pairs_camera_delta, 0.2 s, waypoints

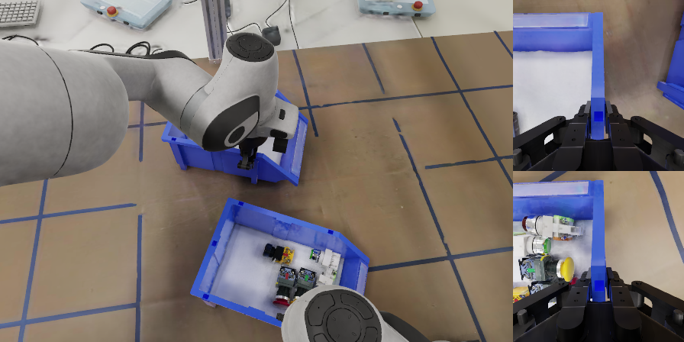R 76 294 602, -2 45 89, -33 84 -43, 14. L -15 -27 755, -2 46 89, -20 87 -45, 14. Camera 777, 2 -46 -89

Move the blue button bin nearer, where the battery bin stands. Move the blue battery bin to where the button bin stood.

R: position x=+1 y=+1 z=+0 rotation rx=-0.1 ry=+0.3 rz=+0.0 grip=-13 | L: position x=+0 y=+1 z=+2 rotation rx=+0.1 ry=+0.0 rz=-0.1 grip=-13
